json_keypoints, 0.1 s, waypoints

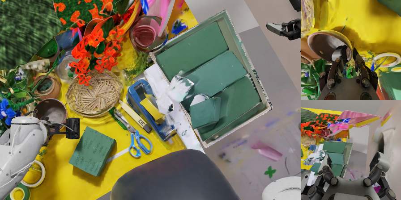R 447 -472 384, 81 21 -55, 27 -96 3, 121. L 427 275 43, 16 -6 -98, -92 34 -17, 13. Camera 180 4 1281, 18 -7 -98, -35 -94 0
{"right": {"points": [350.4, -498.0, 449.9, 427.8, -404.9, 381.6, 466.4, -540.0, 385.6]}, "left": {"points": [407.4, 283.2, 160.7, 411.5, 281.1, 39.6, 442.1, 269.9, 45.4]}}

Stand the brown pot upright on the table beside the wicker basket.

{"right": {"points": [350.3, -499.0, 450.8, 427.4, -405.7, 382.3, 466.0, -540.8, 385.8]}, "left": {"points": [407.6, 283.6, 162.7, 392.9, 287.9, 38.1, 460.7, 263.1, 50.9]}}
